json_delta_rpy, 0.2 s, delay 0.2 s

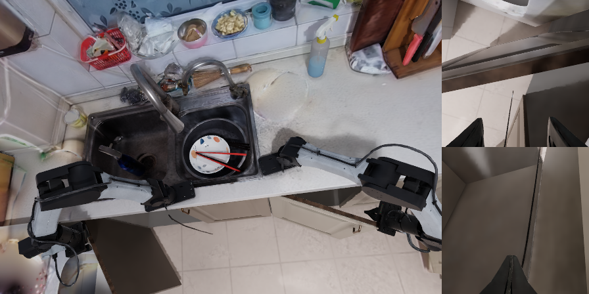R -243 -446 -105, 46 36 -81, -79 59 -19, 0. L -84 567 24, -7 14 -99, 98 17 -5, 48. Camera -302 -101 928, 42 9 -90, -24 -95 -21

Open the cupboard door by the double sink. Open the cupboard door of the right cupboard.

{"right": {"position": {"x": -10.9, "y": 7.7, "z": -1.1}, "rotation": {"roll": 1.2, "pitch": 2.1, "yaw": 0.1}}, "left": {"position": {"x": 20.0, "y": -0.6, "z": 4.7}, "rotation": {"roll": -0.1, "pitch": -0.4, "yaw": -2.3}, "grip": 0.67}}
